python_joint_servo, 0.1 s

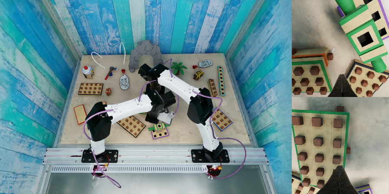R joints 44 125 118 -80 5 51, 323 -9 121, 10 -1 -100, -13 -99 0, 0. L joints -61 106 89 -71 -5 47, 185 4 108, 8 1 -100, -95 31 -7, 0. Camera -152 25 943, 49 2 -87, 0 -100 -2
right.servo_j([0.776, 2.181, 2.067, -1.390, 0.082, 0.897])
right.gripper.move(0.000)
left.servo_j([-1.058, 1.854, 1.549, -1.237, -0.083, 0.825])
left.gripper.move(0.000)

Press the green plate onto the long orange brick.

right.servo_j([0.744, 2.226, 2.119, -1.389, 0.037, 0.981])
